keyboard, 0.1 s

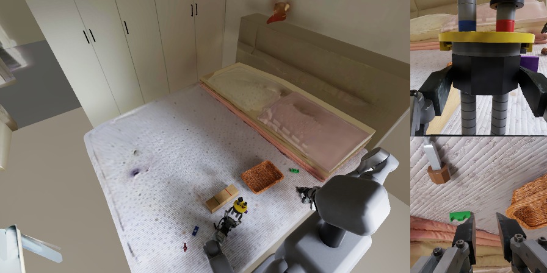R 668 1369 792, -2 74 67, -100 -5 2, 26. L 213 1328 612, 59 -2 80, 80 15 -58, 64. Camera 1495, 0 73 69, 100 0 0

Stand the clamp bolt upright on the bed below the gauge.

R> d4 f4 s2 i2 q1 L> x20
